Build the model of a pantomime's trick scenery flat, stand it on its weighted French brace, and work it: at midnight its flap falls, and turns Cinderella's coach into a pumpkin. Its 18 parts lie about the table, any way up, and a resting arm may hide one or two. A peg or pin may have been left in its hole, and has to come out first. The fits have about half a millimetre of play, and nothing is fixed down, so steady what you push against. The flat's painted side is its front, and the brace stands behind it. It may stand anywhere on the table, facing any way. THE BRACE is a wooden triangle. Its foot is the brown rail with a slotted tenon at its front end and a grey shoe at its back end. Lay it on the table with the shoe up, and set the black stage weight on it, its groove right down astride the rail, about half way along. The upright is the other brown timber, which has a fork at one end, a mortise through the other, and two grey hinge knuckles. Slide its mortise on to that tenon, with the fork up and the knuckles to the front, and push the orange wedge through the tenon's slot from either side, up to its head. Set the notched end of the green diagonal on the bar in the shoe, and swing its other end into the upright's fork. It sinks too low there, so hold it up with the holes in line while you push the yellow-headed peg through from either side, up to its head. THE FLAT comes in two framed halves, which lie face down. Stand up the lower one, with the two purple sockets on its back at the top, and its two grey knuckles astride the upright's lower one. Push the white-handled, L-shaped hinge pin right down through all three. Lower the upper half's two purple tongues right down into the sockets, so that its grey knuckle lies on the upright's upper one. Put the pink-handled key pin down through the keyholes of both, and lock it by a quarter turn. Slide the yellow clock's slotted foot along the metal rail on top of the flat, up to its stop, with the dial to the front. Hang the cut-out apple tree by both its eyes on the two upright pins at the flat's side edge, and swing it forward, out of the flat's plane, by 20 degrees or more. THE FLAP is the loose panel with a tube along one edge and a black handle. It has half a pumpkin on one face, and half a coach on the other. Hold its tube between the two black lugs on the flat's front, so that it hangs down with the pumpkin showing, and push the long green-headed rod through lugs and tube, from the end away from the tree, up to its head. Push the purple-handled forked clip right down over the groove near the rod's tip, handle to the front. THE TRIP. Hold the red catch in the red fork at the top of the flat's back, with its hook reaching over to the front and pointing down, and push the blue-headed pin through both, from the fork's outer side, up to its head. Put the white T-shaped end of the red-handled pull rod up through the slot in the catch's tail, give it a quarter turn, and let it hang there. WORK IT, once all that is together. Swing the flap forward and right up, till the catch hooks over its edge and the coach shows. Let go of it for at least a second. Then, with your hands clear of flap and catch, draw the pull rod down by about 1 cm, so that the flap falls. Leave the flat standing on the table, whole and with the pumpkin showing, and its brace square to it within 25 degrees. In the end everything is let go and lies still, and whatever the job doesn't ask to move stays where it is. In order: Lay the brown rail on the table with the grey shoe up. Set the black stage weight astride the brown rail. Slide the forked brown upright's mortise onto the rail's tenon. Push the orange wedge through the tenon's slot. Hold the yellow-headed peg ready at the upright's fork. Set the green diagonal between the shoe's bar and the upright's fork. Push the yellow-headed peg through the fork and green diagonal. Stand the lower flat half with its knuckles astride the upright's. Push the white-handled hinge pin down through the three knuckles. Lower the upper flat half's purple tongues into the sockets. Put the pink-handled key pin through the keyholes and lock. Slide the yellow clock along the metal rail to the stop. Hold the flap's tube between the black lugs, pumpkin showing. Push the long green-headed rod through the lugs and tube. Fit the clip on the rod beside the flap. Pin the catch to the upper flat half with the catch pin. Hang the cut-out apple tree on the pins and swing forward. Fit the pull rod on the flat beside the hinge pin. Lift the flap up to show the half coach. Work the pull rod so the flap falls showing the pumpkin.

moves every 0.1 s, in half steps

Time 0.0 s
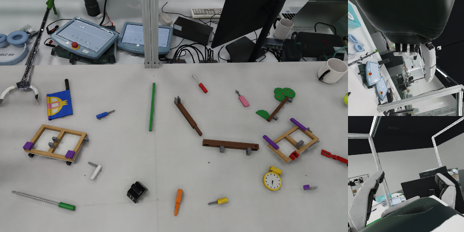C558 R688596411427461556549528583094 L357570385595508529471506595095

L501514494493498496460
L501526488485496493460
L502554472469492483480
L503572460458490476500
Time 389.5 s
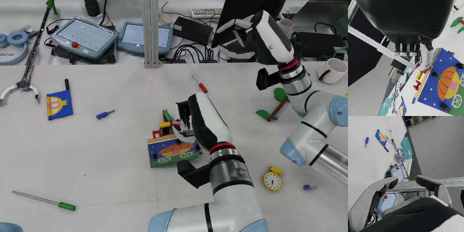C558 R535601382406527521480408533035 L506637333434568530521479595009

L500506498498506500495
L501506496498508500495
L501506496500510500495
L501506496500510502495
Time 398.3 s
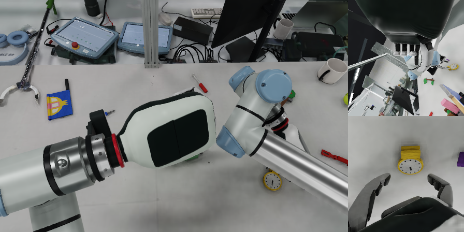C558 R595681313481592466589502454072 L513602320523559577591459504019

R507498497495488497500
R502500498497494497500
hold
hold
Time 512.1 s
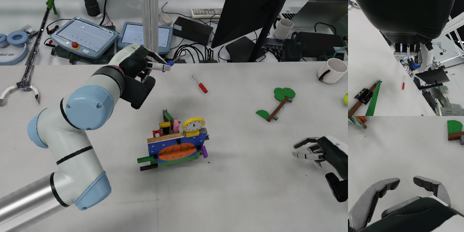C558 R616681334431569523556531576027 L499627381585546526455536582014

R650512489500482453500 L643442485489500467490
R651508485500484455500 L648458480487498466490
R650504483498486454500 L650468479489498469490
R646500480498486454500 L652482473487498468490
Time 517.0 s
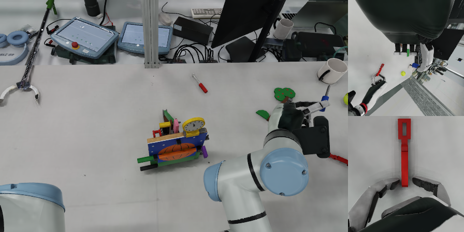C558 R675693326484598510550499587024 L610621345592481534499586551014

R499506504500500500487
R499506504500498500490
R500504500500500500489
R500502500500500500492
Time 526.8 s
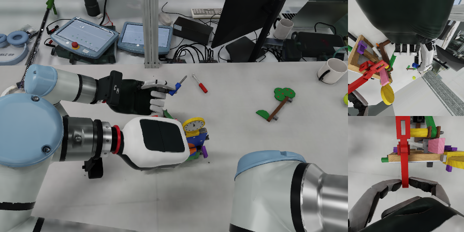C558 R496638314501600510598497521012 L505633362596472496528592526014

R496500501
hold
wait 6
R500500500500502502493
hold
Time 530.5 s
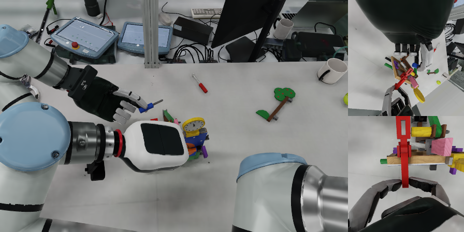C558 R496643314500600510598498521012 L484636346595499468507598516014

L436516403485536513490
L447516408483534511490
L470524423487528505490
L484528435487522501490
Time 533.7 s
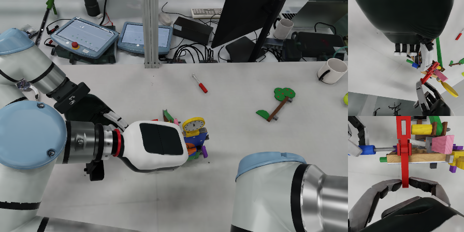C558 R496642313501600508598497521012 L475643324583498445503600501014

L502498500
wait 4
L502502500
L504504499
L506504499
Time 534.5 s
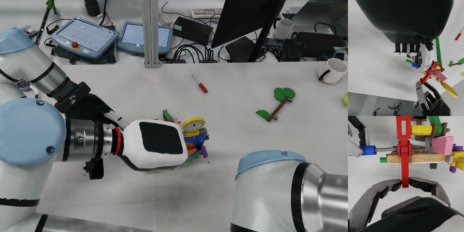C558 R496642314502600507598497520012 L476643324583499445503600502014

L509506498
L507504497
L507504497
L504502499
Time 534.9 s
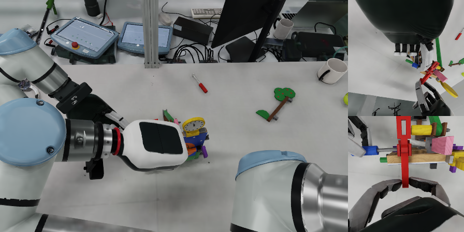C558 R496642314502600507598497520012 L477643324583499445503600502014

L506500499
L506500499
L508500500
L506500499
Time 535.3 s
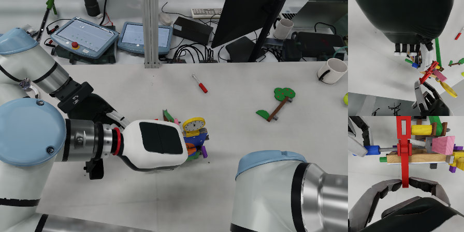C558 R496642314502600507598497520012 L478643325583499445503600502014

L504502499
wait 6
L508498502
L515498506
L513498505
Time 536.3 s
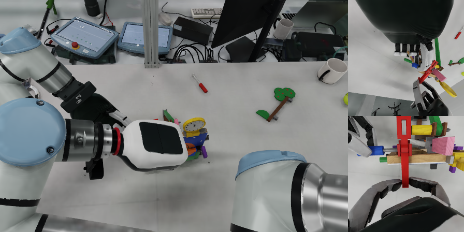C558 R496642314502600507598497520012 L479643325583498445503600501014

L505500503
hold
hold
R500500500500500500514
R500500500500500500508
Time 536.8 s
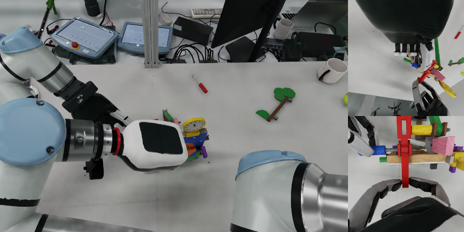C558 R496642314502600507598497520012 L480643325583498445503600501014

hold
hold
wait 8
L504500501500500502490
L506500501
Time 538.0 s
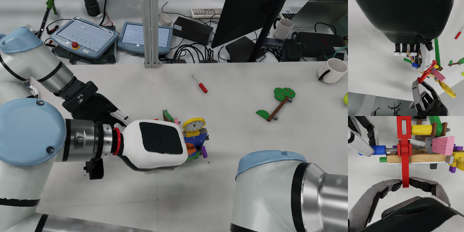C558 R496642314502600507598497520013 L480643325583499445502600501014

L510498502
L510500500
L512500501
L512502501500498502490
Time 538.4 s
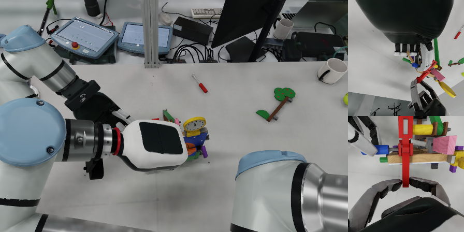C558 R496642314502600507598497520013 L481642326583499445502600501014

L508502500
L504502499
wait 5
L506500501
L510498502
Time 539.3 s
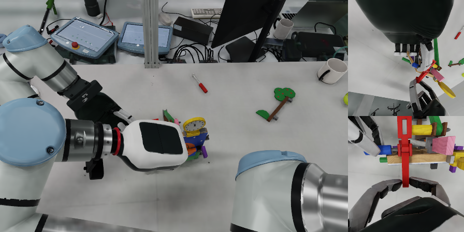C558 R496642314502600507598497520013 L483643326584500445501600501014

L514498503
L514498503500498502490
L514500503
L512500503
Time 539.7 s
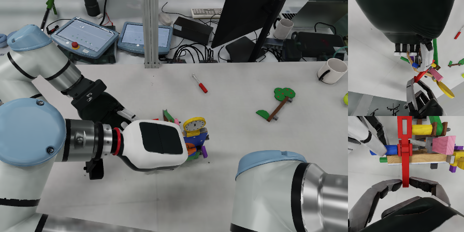C558 R496642314502600507598497520013 L485642326584500446500600501014

L506498501
hold
hold
hold
L500500500500500500514
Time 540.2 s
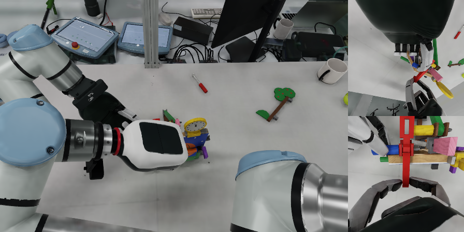C558 R496642314502600507598497520013 L485642327584500446500600501014

L500500500500500500506
hold
hold
hold
hold
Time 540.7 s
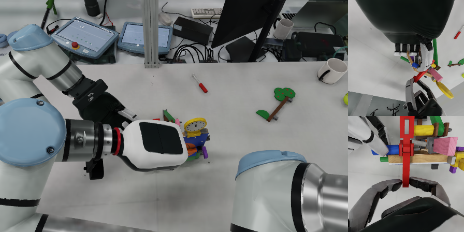C558 R496642314502600507598497520013 L485642327584500446500600501015

R498496500500500500514 L498498502500500500515
R496492499500500500514 L493496503500500500515
R496492499500500500509 L493496503500500500509
R498494500500500500505 L495498505500498500505
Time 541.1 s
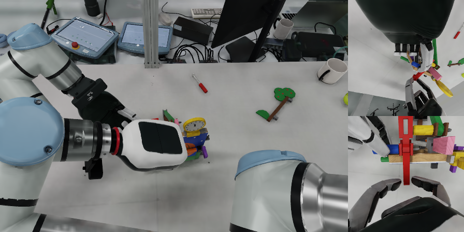C558 R495642314502600507598497520021 L485642327584500446500600501022

R500496500 L495500503
L495500503
L495502503
L495504503
L495504503
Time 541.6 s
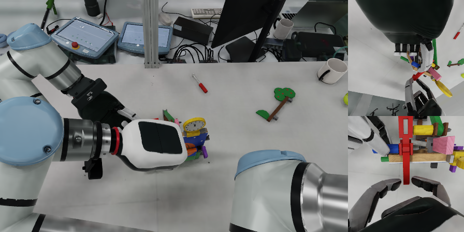C558 R495642313502600507598497520022 L485642327584500446500600501023

L498502502
hold
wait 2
R500486498 L488500508
R498472498 L476500515
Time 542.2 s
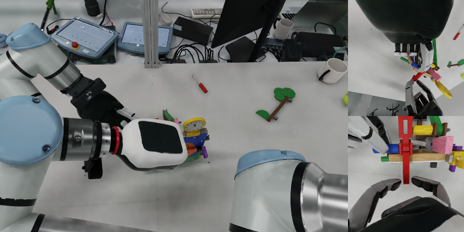C558 R495640313502600507598497520022 L484642328585500447500600501023

R498452498 L461500526
R500444498 L456500531
R511428513502504500500 L477496546498494502500
R522420528502508502500 L503492558497490503500
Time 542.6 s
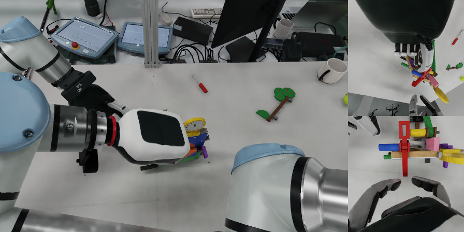C558 R496631313502600507598497520022 L477642333585500447500600501023

R548410558503516503500 L538486574497482505500
R565408576503520505500 L555484582499480506500
R584438599505528505500 L559484575497478505500
R590470609507532506500 L553482565497482503500
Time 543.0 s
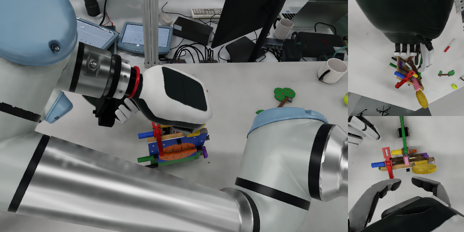C558 R508615329500599510600500505022 L486640348591503460496600498023

R599516615508536502500 L537486545498488502500
R601538615506534499500 L527488533500492502500
R604556610504534499500 L513494513
R607558608506532501500 L509496506
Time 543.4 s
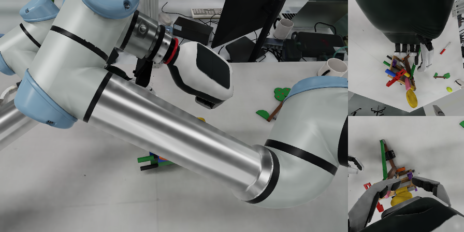C558 R526620350502599514599501484022 L491638354593504464495600497023

R612560601506532501500 L504498501
R615560598506532501500 L504498501
R619568591504530499500 L504498501
R620576585504530499500 L504496499
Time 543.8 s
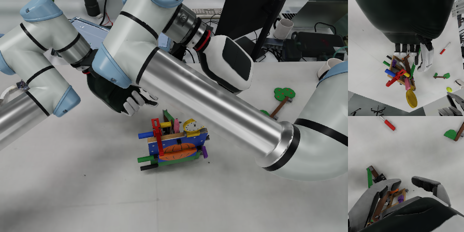C558 R546631368504598518594502465022 L491638354593504464495600497023

R619586570503526497500 L502498498
R617590562501524496500
R616598547501522494500
R618600541501522494500
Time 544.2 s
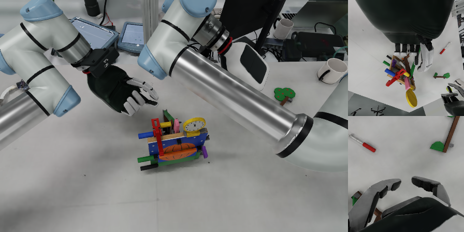C558 R567647379509598518588501452022 L491638354593504464495600497023

R622602532501522494500
R627602527499520494500
R631600518500520492500
R635600512500520492500
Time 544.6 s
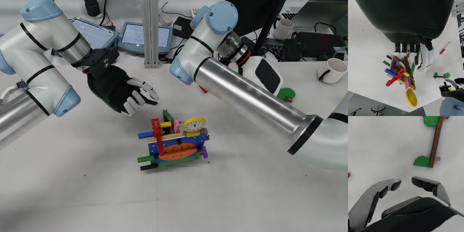C558 R589665384515597517581497441022 L491638354593504464495600497023

R626588506499518494500
R616578502501516494500
R593560497501512496500
R579550495501512496500
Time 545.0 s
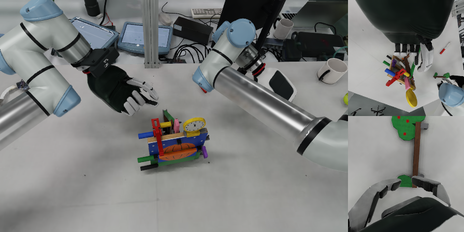C558 R608678385520597516575495434022 L491638354593504464495600497023

R555534494498508498500
R545526494498506498500
R521512497
R515508497
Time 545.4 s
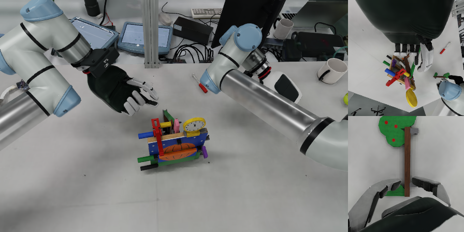C558 R614682384521597515573494432022 L491638354593504464495600497023

R507504497
R507504497
R504504499
R504504499
R503504497
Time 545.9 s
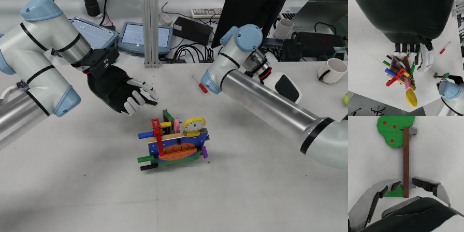C558 R615682384521597515573494432022 L491638354593504464495600497024

R500500498
hold
hold
hold
R503510503
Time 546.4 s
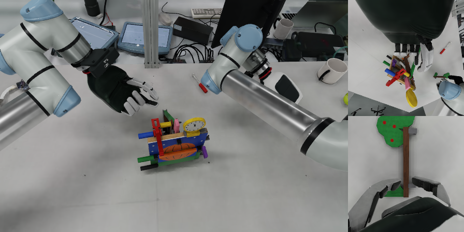C558 R615682384521597515573494432022 L491638354593504464495600497024

R507518504
R509524506
R503522507500500498500
R501524506
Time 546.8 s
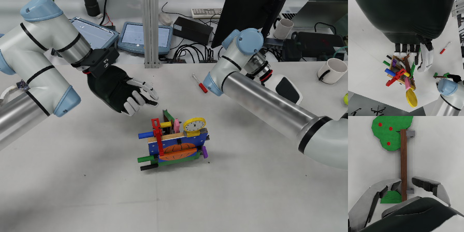C558 R618686385522596514572493431022 L491638354593504464495600497024

R499522506
R501522506
R501520504
R497520503
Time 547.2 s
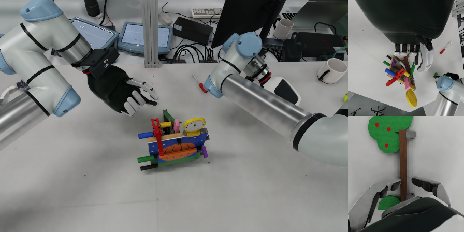C558 R619690386523596514572493431022 L491638354593504464495600497024

R495520503
R493516503
R495514503
R494510501
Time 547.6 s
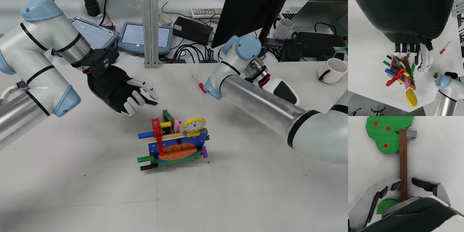C558 R619693386523596515572493431022 L491638354593504464495600497024

R496508501
R497508497
R498506500
R494504501
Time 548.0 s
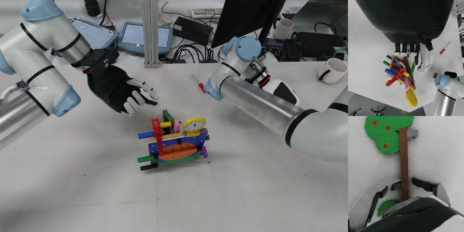C558 R620694386523596514572493431022 L491638354593504464495600497024

R491504502
R492504500
R494504501
R494502501
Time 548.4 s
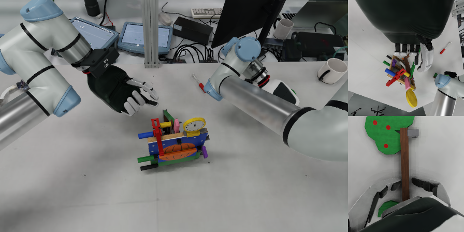C558 R620694386523596514572493431022 L491638354593504464495600497024

R494502501
R492502500
R494502501
R494502501
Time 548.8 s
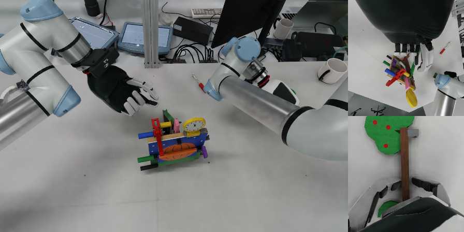C558 R620695386523596514572493431022 L491638354593504464495600497024

R496504501500498500496
R496504499
R498506500500498500488
R500508498500500500489
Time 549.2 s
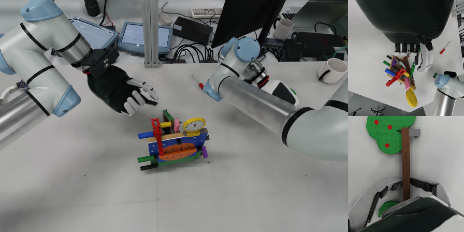C558 R619695387523596515573493432016 L491638354593504464495600497024

R500508498500500500486
R501506496500500500490
R508504492498502500491
R506502493500502500491
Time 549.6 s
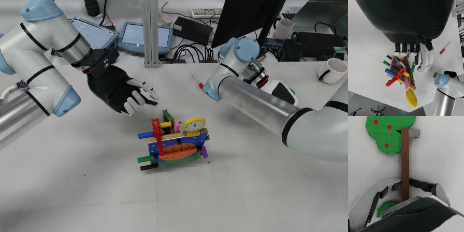C558 R619695387523596515573494432014 L491638354593504464495600497024

R503502495500500500491
R505502497
R504502499
R504502499
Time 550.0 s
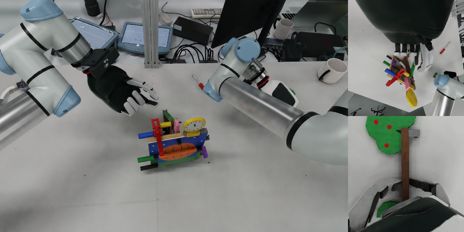C558 R619695386522596515573494432014 L491638354593504464495600497024

hold
hold
hold
R502494498 L499502494491502496500
R502488498 L499504487481504492500
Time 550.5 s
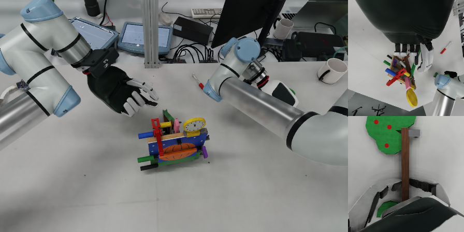C558 R619694386522596515573494432014 L491638353593501464496600494024

R502476498 L493496478463510481500
R506466501 L492482473453512473500
R506452501 L482460481444510465500
R504444501 L476448490445506463500
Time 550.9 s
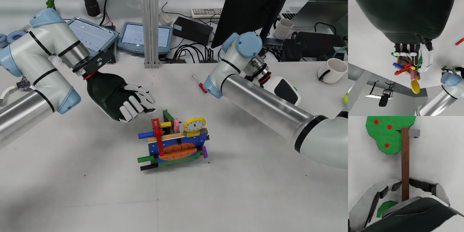C558 R618688386522596515573494432014 L488635348588474462512592464024

R484448500498500502491 L468442497449504464500
R465458502497500505491 L466444496455502463500
R430468502495498511491 L462450495460492458500
R407470503497498514491 L454462494459482454500
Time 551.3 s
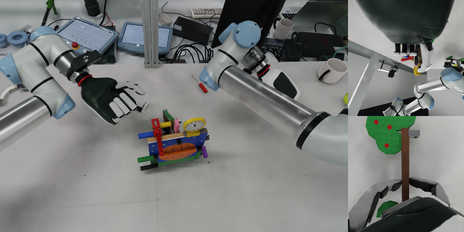C558 R610681386518597513574496433014 L482626347578443475534572440024

R375464500496496518491 L447476508466470453500
R355460496495494521491 L440488529471460455500
R345454489493492523491 L441504542483454465500
R343450489493492523491 L447514545490456473500
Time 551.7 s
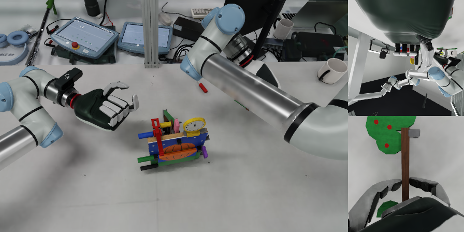C558 R585673385505599510576503435014 L472624352562422504565549442024

R344446483493494523491 L459518536497468485500
R346446481495494523491 L469516528498476491500
R350442476495492523491 L485508513498488498500
R348440476495492523491 L492504506500492498500
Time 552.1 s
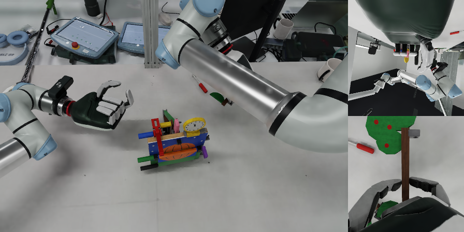C558 R557663382490599507578512438014 L466627357557419513575545451024

R349434472493492523491
R351434468493492521491
R355428463493490521491
R357428459495490523491
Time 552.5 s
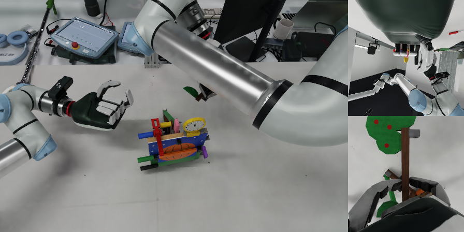C558 R531651376476597501579521442014 L466627357556419514576545452024

R360424456495490523491
R362424456495490523491
R365418453493490521491
R368418449493490523491
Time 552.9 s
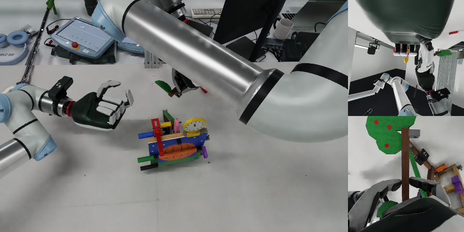C558 R509639369463593497579529445014 L466627357556419513576545452024

R371414444493490523491
R374414443495490523491
R385416445496490520491
R397422448496490518491
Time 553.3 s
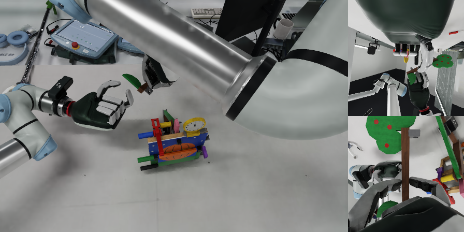C558 R484622358450586490577539449014 L466627357556419513576545452024

R421438458497492514491
R440452466497494512491
R460466477498496508491
R466470480498496508491
